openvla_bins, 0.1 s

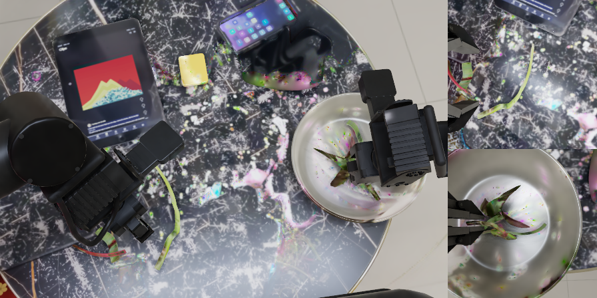R 238 46 870, 0 28 96, 99 -10 4, 11. L -156 104 818, 1 28 96, 70 68 -21, 71. Camera 892, 0 -29 -96

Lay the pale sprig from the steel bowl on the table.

128 128 126 127 128 128 15 123 130 127 128 132 142 173
